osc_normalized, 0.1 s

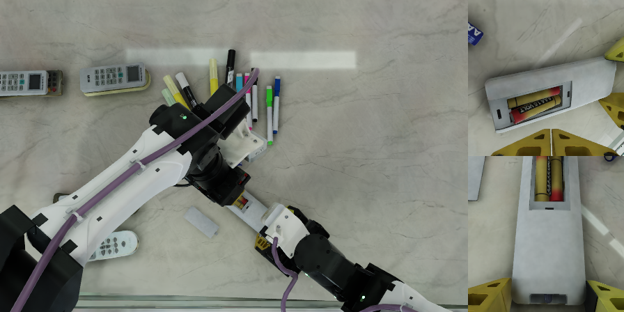R 186 -58 13, 47 57 -67, 77 -64 0, 44. L 243 16 60, -26 -31 -91, -59 -70 41, 0. Camera 151 -1 847, 20 1 -98, 0 -100 -1

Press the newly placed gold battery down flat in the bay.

[0.000, 0.000, 0.000, 0.000, 0.000, 0.000, 0.27, 0.015, 0.011, -0.034, -0.004, -0.006, 0.008, 1.00]
